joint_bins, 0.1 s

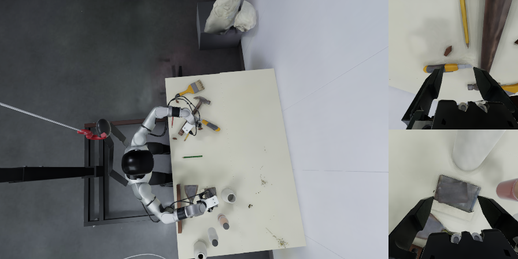R joints -70 -64 38 24 57 70 19, 368 -246 68, 46 15 -87, 31 -95 0, 81. L joints -98 70 -93 29 10 -39 -56, 344 234 67, 23 4 -97, -59 80 -11, 56. Camera 283 -45 1360, 3 18 -98, 99 -11 1

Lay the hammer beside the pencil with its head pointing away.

128 128 128 128 128 128 128 254 130 133 128 130 130 129 133 178
